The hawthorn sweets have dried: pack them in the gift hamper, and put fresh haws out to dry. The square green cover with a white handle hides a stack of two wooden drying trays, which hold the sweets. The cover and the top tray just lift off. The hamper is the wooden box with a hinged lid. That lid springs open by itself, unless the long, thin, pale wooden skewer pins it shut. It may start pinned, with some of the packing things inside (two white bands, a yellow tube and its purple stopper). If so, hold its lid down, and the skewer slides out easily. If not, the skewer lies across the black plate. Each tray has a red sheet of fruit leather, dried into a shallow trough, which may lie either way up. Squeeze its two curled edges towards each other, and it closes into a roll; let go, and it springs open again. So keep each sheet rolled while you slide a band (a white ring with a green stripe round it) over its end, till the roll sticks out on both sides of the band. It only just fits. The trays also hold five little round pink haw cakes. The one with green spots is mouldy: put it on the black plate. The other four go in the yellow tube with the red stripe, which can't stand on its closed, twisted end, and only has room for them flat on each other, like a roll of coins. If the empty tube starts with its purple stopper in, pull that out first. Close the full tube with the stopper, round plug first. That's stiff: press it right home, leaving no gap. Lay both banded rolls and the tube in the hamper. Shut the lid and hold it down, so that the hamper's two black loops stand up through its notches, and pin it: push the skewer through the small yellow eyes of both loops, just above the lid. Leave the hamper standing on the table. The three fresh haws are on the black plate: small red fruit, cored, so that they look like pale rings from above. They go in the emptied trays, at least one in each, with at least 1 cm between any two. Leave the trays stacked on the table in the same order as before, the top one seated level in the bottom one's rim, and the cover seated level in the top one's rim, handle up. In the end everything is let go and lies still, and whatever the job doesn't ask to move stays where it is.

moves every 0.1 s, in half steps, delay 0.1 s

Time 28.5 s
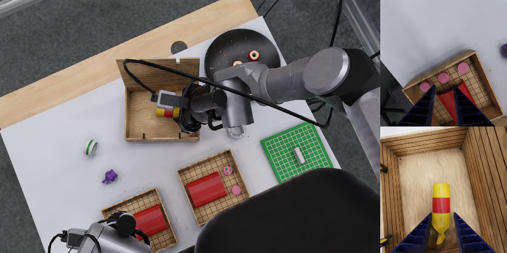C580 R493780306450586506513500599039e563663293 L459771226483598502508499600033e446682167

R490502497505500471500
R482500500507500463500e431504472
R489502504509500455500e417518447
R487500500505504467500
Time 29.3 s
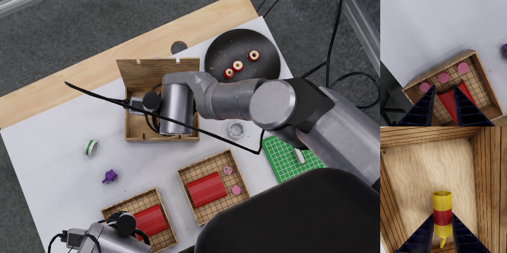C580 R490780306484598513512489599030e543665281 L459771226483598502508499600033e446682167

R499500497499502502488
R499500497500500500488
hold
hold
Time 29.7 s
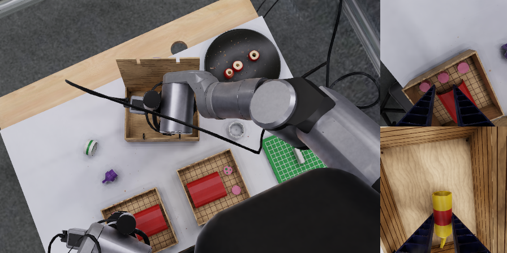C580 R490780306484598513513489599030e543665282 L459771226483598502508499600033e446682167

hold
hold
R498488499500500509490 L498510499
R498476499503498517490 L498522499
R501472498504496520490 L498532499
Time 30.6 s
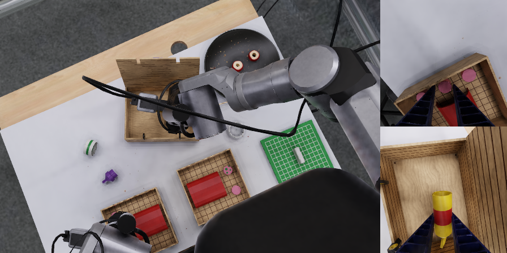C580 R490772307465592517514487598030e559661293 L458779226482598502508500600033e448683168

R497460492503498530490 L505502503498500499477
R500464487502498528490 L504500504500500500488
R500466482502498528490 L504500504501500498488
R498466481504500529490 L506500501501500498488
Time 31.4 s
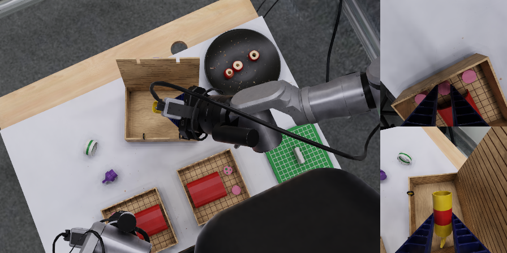C580 R489758303430568521516486598030e590668289 L458780226482598502508500600023e448684169

R508484470504500529490
R509488464502502528490
R510492462502502528490
R508494462502502528490
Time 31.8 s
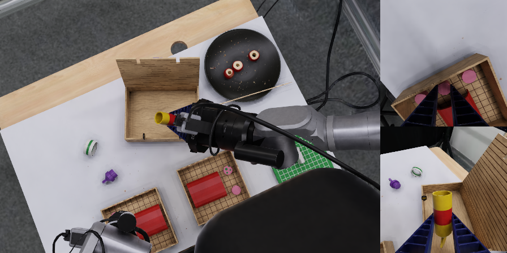C580 R489754295417551522517486598030e602678273 L458780226482598502508500600023e448684169

R513498466503502526490
R513496471502502523490
R514500480500504518490
R512498481500502518490
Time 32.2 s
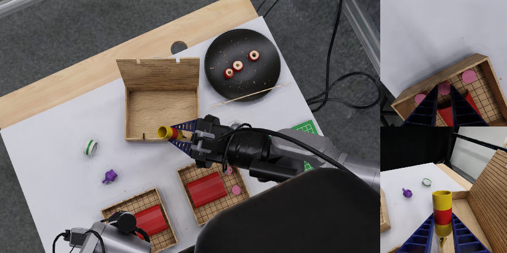C580 R490752287409534522518487597030e604687249 L458780226482598502508500600023e448684169

R511498479502502519490
R511498479503502517490
R511498479503502517490
R512492463504500531490
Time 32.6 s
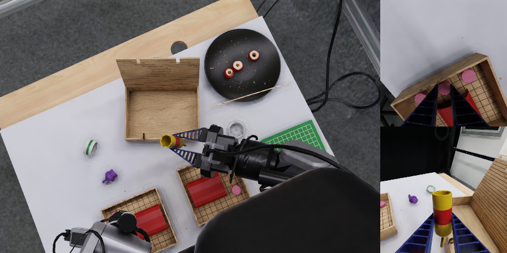C580 R491751282405520522520487597030e600690237 L458780226483598502508500600023e448684169

R514490445505500543490
R517500453502502532490
R513504469500500522490e458508521
R506500487501500512490e478506522
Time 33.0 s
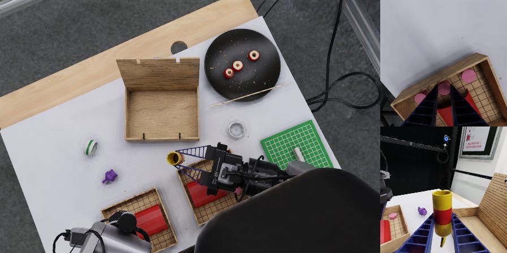C580 R493748272403495522522488597030e590692232 L458780226483598502508500600023e448684169

R501506494
hold
hold
hold
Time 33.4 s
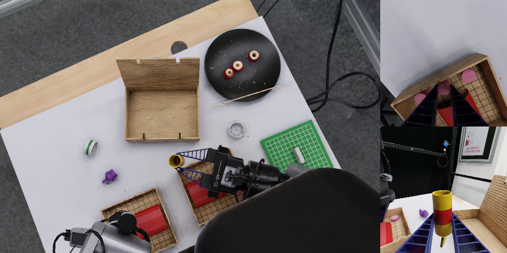C580 R494748271403492522523489597030e587693234 L458780226483598502508500600023e448683169

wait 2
L504462504502500496490
L507426508504502491490
L518416536507502490490
L537420556507502490490
L552422580508502488490
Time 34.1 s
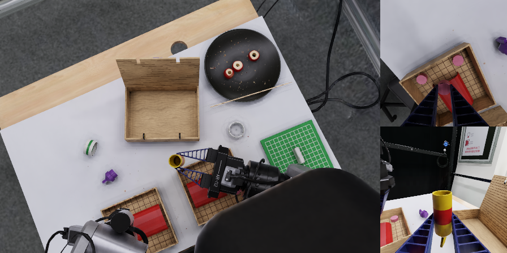C580 R494748271403492522523489597030e587693234 L463767230490599504509497600023e446682169

L555424586507502490490
L558424590507502495490e525530580
L558424585506502496490
L558424585505500498490
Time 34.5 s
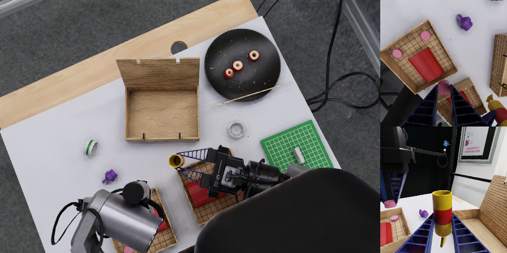C580 R494748271403492522523489597030e587692234 L477751247497600508510493599023e448686185

L557426582
L556430580504498506490e435432673
L539432578504496515490
L527464558504500511490
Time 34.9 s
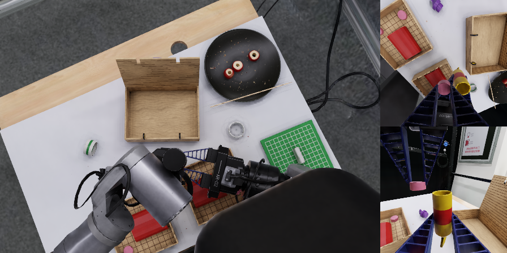C580 R494748271403492522523489597030e587692234 L490736263496600509507491599023e446682211

L517494538e496466552
L504510515e484472528
L493510510
L491508500
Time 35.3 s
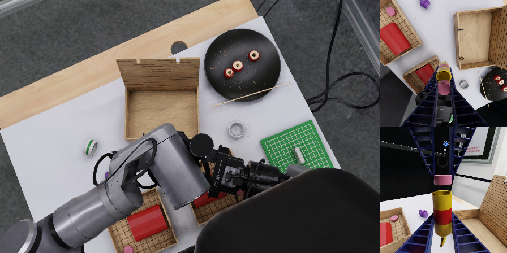C580 R494748271403492522523489597030e587692234 L495734269494599510508490599023e445674225

L493502501e490492502
L492500503e490492502
L494498504
L494500504
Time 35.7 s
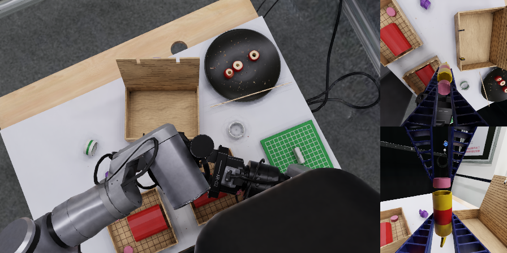C580 R494748271403492522523489597030e587692234 L495735269494599510508490599023e444674226

L494500504
L495498502
L495498502
L495498502
L495500502
L494500504
L495500502
L495500502
L495500502
L495500502
L495500502
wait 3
L497502501
L496506503
L496508503e483478512
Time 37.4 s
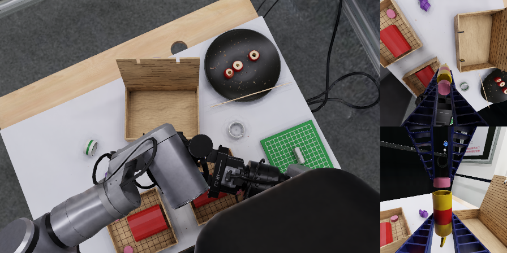C580 R494748271403492522523489597030e587692234 L494735269493599511508490599023e443673226

L495510502e479472516
L492510503
L498512499
L501512498
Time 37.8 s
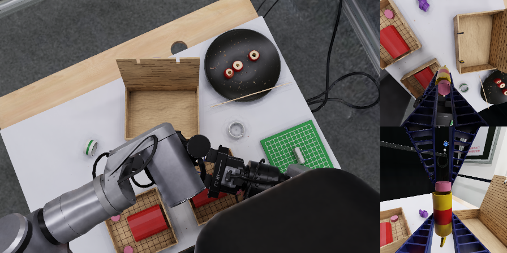C580 R494748271403492522523489597030e587692234 L493737270493599511507490599023e441670228

L501510498e490478515
L504506497e490478515
hold
L501500498502500501514
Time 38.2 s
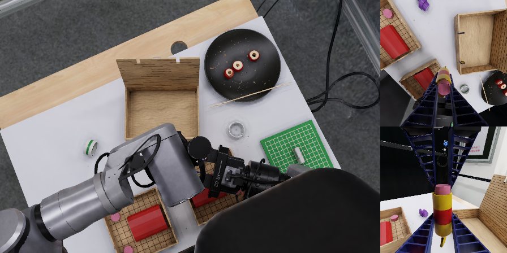C580 R494749271403492522523489597030e587692234 L493738270493599511507490599023e440667229

L501500498502500501510
L501502498500500500506
hold
hold
